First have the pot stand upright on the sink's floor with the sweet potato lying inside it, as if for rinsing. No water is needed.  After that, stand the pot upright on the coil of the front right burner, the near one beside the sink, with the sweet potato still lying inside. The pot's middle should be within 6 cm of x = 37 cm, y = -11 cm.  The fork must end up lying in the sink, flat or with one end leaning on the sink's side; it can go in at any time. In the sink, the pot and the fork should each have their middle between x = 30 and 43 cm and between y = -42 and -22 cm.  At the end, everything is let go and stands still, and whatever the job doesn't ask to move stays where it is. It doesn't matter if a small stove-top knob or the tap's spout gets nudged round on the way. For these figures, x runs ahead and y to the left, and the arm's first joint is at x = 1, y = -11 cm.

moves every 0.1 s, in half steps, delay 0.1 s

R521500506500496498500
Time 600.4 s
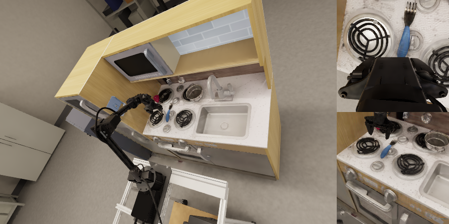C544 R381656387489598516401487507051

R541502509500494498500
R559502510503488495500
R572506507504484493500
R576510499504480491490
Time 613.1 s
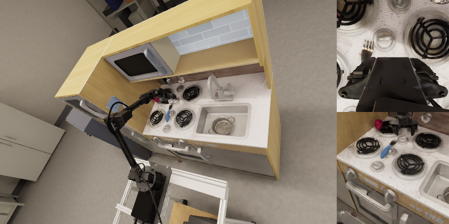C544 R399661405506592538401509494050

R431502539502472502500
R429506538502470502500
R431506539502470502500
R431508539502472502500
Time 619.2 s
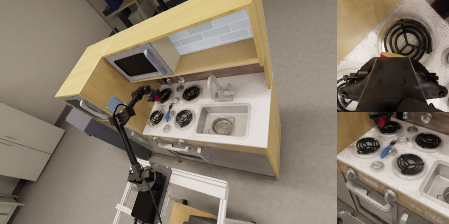C544 R376663420490592538408506462039

R571492462498522502490
R569494463498524502490
R571498464498524502490
R569498463498526502490
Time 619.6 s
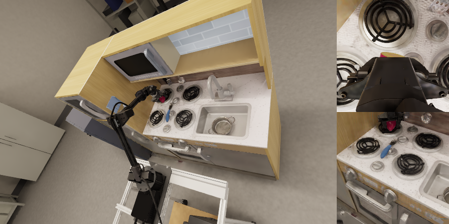C544 R389662411495593536404505474039

R570504459496526501490
R570504459498526502490
R570506457497526504490
R568508457495526503490
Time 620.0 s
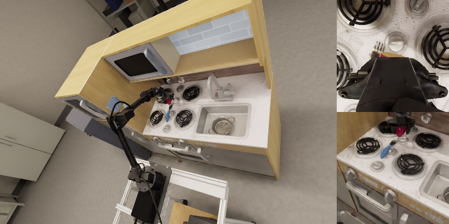C544 R399663404498594534401502487039

R570510457496526501490
R568512457498526502490
R569514453496528501490
R569514453496528501490
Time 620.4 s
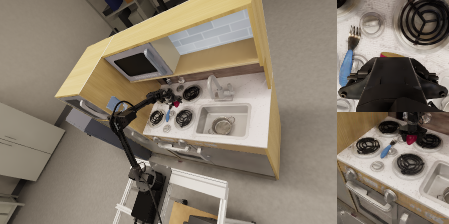C544 R412665394502596529400500505039

R569512455498526502490
R567514455498526502490
R569516451496528501490
R567518451496528501490
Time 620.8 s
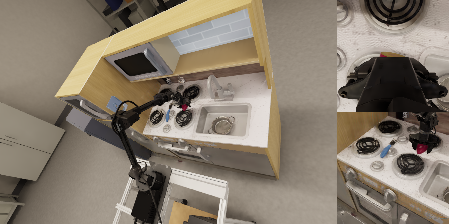C544 R423668386505596526402499521039

R567520451496526501490
R566522448494526501490
R566522446494528501490
R564528446493526503490
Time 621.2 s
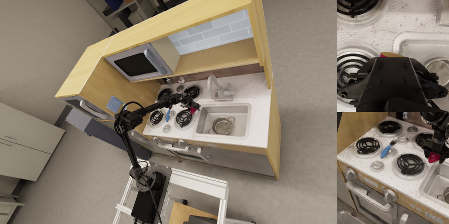C544 R435670378508597523407499536039

R563532444493526503490
R563532444493526503490
R562530446493526503490
R563534444493528503490
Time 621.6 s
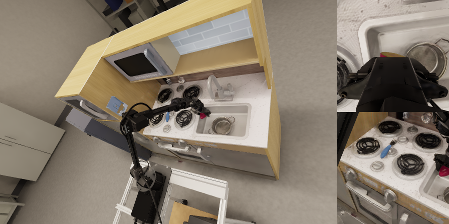C544 R444674369509598518413499548039

R542522464496518501490
R538532465496516501490
R538540463496516501490
R534540466496514501490
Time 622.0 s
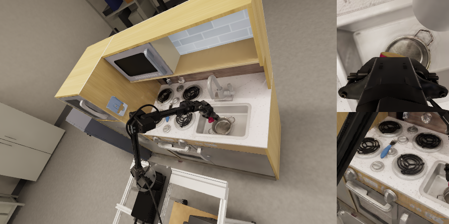C544 R452679362510599514419500558039

R524542472498510502490
R519540486500508500490
R512538490
R508534491
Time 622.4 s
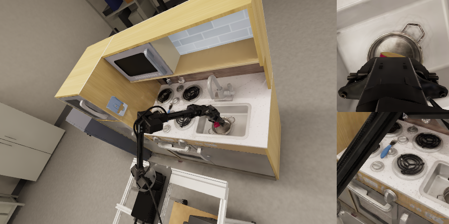C544 R456686358509599511422500563039

R508528491500504500490
R507518495
R507516497
R507518497
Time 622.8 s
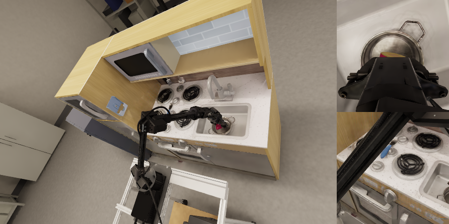C544 R457689357509599511423500564039

R505520497
R503522496
R502518498
R504514499500502500514
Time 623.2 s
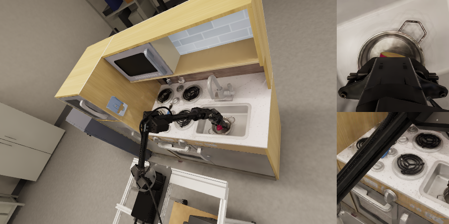C544 R456692357509599510423500564039

R506506499500502498509
R504504501500500498507
R502506498
R502508498
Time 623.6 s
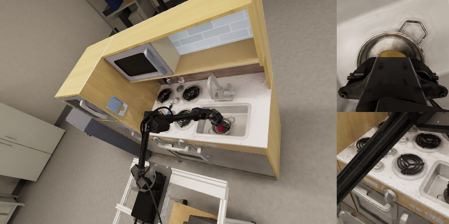C544 R457692357509599511423501564047

R502506498
hold
hold
hold
